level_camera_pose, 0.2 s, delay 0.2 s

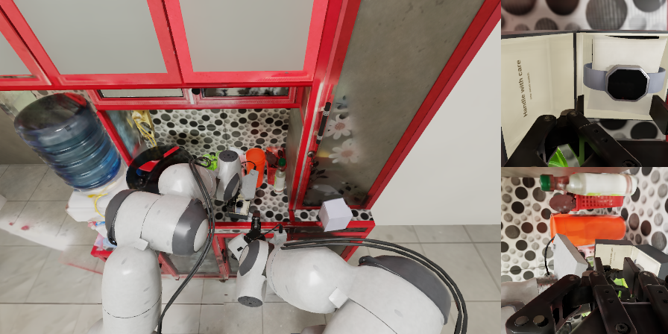R 12 885 478, 7 34 94, -3 94 -34, 26. L -89 1031 619, 0 100 1, -17 1 -99, 69. Camera 1075, -1 78 63, 100 1 0
R503721370507534594497594466026 L478758405500600501483501401069

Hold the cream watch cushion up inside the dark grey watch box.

L477757403500600500483500401069
